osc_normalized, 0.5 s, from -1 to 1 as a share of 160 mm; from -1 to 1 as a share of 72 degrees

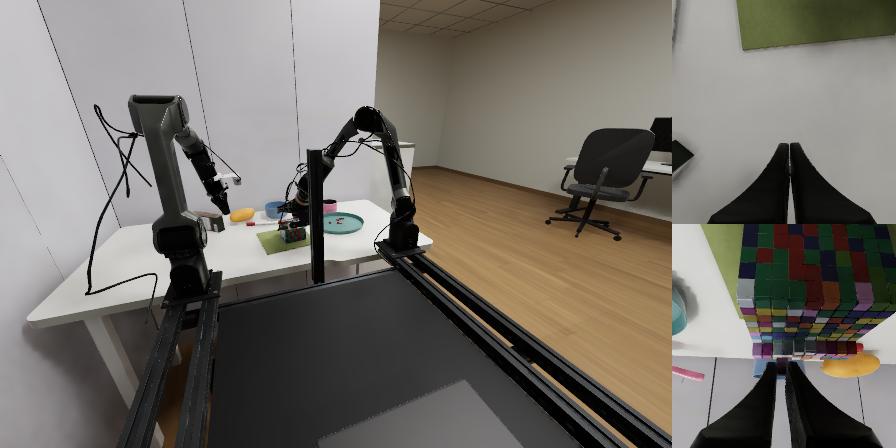R 285 -23 94, 71 8 -70, -12 99 0, 6. L 313 219 135, -1 -26 -97, -100 -5 2, 0. Camera -613 165 442, 85 -34 -39, -37 -93 0

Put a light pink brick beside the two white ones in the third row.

[0.016, 0.025, -0.034, 0.000, 0.000, 0.000, 0.95, 0.000, 0.000, 0.000, 0.000, 0.000, 0.000, 1.00]
